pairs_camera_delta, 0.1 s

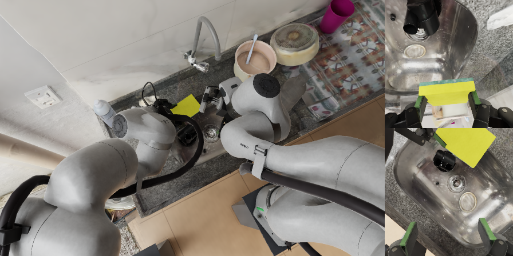R 106 -25 975, -21 23 95, 27 -92 28, 91. L -50 -58 1070, 46 -15 88, -58 -80 16, 65. Camera 1104, 0 -28 -96

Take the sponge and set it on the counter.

R: position x=-41 y=+21 z=+23 rotation rx=+0.3 ry=-6.2 rz=-8.0 grip=+1 | L: position x=-31 y=+29 z=-13 rotation rx=-0.3 ry=+1.7 rz=+1.6 grip=-40
